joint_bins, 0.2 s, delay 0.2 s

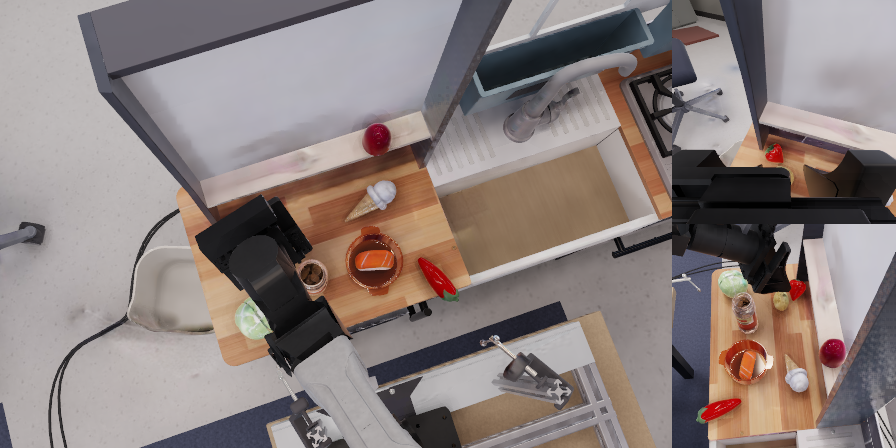R joints 18 76 33 8 6 -3, 337 88 90, 81 15 -57, 26 -96 11, 63. Camera 154 41 966, 19 -7 -98, -29 -96 1

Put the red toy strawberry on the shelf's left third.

132 133 129 128 131 129 217
